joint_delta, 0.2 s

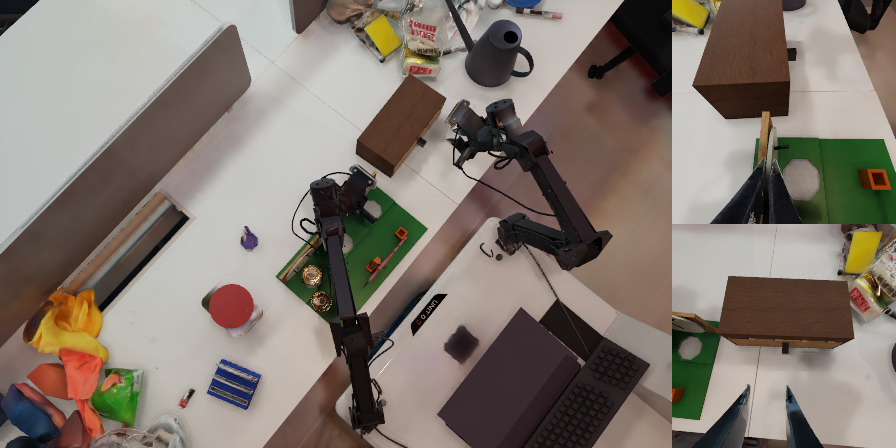R joints -20 60 64 -55 -18 -21, 281 -351 222, 64 7 -76, 11 -99 0, 28. L joints -38 127 108 -32 37 39, 382 -125 128, 1 -79 -62, -100 0 -1, 4. Camera 152 249 1498, 16 -18 -97, -76 -65 0

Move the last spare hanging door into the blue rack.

R500500500500500500501 L516558612382569466496
